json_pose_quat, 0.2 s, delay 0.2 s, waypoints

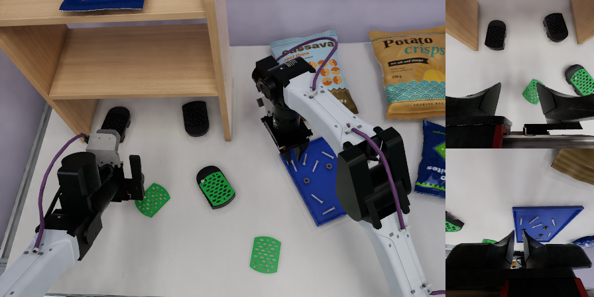R 380 -98 46, -5 -5 -100, 40 -92 2, 19. L 316 290 84, 81 -3 -59, -5 -100 -1, 83. Camera -14 -12 852, 46 9 -88, 4 -100 -8
{"right": {"position": [0.380, -0.098, 0.046], "rotation": [0.018, 0.979, 0.202, -0.031], "gripper": 0.019}, "left": {"position": [0.316, 0.290, 0.084], "rotation": [0.008, 0.890, -0.022, 0.455], "gripper": 0.083}}

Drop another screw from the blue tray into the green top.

{"right": {"position": [0.368, -0.108, 0.038], "rotation": [0.020, 0.978, 0.190, -0.081], "gripper": 0.020}, "left": {"position": [0.315, 0.289, 0.084], "rotation": [0.009, 0.892, -0.023, 0.452]}}
